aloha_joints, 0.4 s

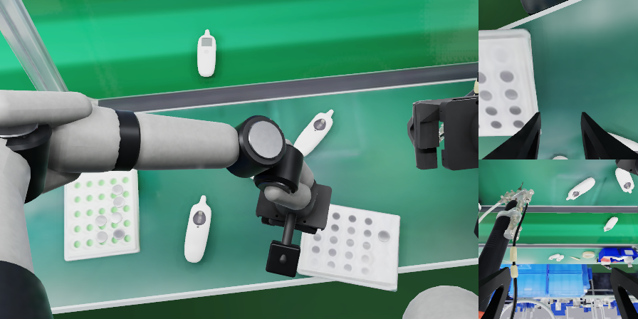R joints 47 76 108 -142 21 -68 -91, 278 -245 362, 56 2 -83, -2 100 0, 89. L joints -65 11 -95 -93 -44 -21 -60, 290 -88 70, 3 -1 -100, 31 95 0, 36. Camera 11 20 860, 45 -4 -89, -10 -100 0
[-1.126, 0.192, -1.650, -1.631, -0.767, -0.371, -1.049, 0.40, 0.817, 1.335, 1.892, -2.475, 0.367, -1.192, -1.583, 0.99]

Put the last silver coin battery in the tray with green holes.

[-1.053, -0.002, -1.616, -1.511, -0.730, -0.325, -1.147, 0.41, 0.817, 1.335, 1.892, -2.475, 0.367, -1.192, -1.583, 0.99]
